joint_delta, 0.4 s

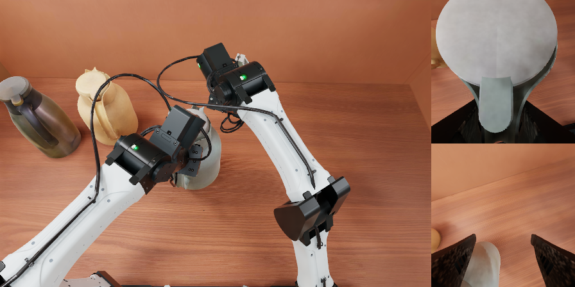R joints 32 123 138 -83 27 47, 442 -69 269, 53 -21 -82, -36 -93 1, 93. L joints -36 84 83 -59 -11 -19, 308 68 247, 52 -13 -85, -24 -97 0, 34. Camera 0 7 840, 50 -2 -87, 0 -100 2

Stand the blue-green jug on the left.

R500500500500500500501 L529454463495511518470
